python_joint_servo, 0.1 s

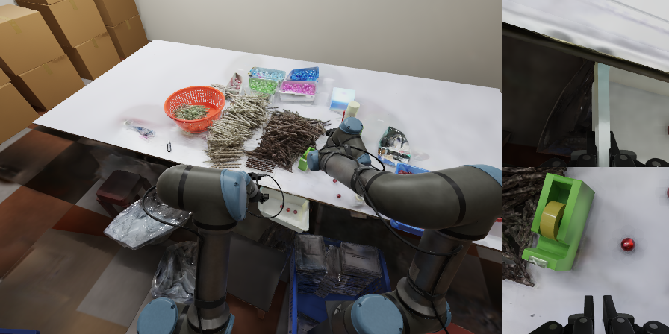R joints -80 -111 -103 -42 96 30, 650 -297 114, 24 12 -96, -30 -93 -19, 12. L joints -101 -128 -115 -10 76 -7, 557 -5 -70, 24 -30 -92, -13 -95 28, 11. Camera -97 31 987, 64 1 -76, -1 -100 -2
right.servo_j([-1.391, -1.940, -1.792, -0.739, 1.679, 0.516])
right.gripper.move(0.012)
left.servo_j([-1.761, -2.242, -2.015, -0.182, 1.327, -0.129])
left.gripper.move(0.011)

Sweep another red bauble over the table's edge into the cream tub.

right.servo_j([-1.412, -1.950, -1.767, -0.740, 1.695, 0.451])
left.gripper.move(0.000)
